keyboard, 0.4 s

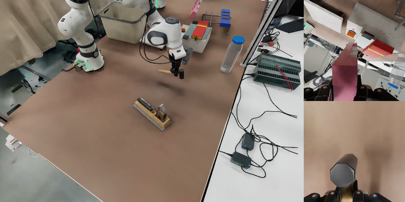R 137 767 779, 15 99 -5, -42 2 -91, 19. L 397 578 1509, -41 33 -85, 87 41 -27, 33. Camera 851, -3 81 59, 100 3 0

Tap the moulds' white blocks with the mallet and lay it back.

R> a24 r21 w46 q12 l1 x19 L> a22 r10 s34 k2 e3 l12 x33
